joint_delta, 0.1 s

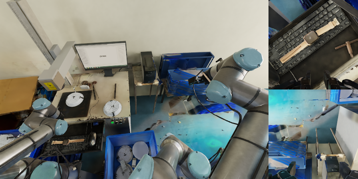R joints 44 -127 111 -94 -70 -42, 370 -448 431, 48 0 -88, 1 100 0, 87. L joints 78 -105 143 -128 -90 23, 318 453 82, 0 -1 -100, 58 82 -1, 30. Camera -69 -67 928, 65 -2 -76, -5 -100 -2

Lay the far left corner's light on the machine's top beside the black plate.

R500500500500500500501 L596575426499501627499
